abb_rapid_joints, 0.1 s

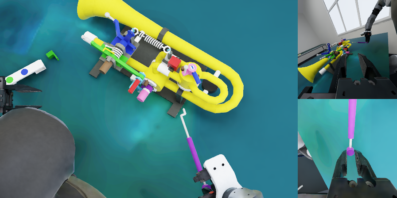R joints -31 -106 67 -14 64 10 34, 171 -251 54, 17 40 -90, 75 -65 -15, 17. L joints 21 75 -12 -2 -64 -58 -59, 180 163 181, 39 -92 5, -88 -39 -28, 28. Camera 6 -175 949, 33 14 -93, 40 -92 0
T_ROB_R: MoveAbsJ [-31.3,-106.3,66.5,-14.5,64.0,9.8,34.3], vmax, fine, tool0;
T_ROB_R: g_MoveTo 16.9;
T_ROB_L: MoveAbsJ [21.5,75.3,-11.9,-1.6,-63.6,-58.4,-59.4], vmax, fine, tool0;
T_ROB_L: g_MoveTo 27.8;

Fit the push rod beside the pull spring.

T_ROB_R: MoveAbsJ [-30.9,-105.4,66.8,-21.0,66.6,8.2,29.2], vmax, fine, tool0;
T_ROB_R: g_MoveTo 0.0;
T_ROB_L: MoveAbsJ [17.6,70.0,-13.8,-0.2,-59.3,-61.5,-61.5], vmax, fine, tool0;
T_ROB_L: g_MoveTo 26.8;
